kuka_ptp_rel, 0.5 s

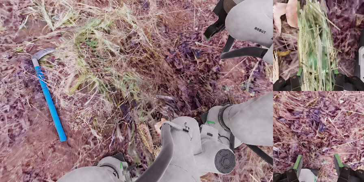R joints 5 -33 -11 -153 -7 120 -8, 360 -351 264, 0 0 -100, 18 -98 0, 71. L joints -30 3 -61 -155 20 157 -111, -16 -96 68, 9 -2 -100, 5 -100 3, 57. Camera 143 103 933, 18 -8 -98, -41 -91 0

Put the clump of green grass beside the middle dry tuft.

R: GRIP(70.5)
L: PTP_REL {A1 -6.64, A2 3.69, A3 8.27, A4 1.20, A5 6.25, A6 1.73, A7 -2.40}
L: GRIP(35.7)
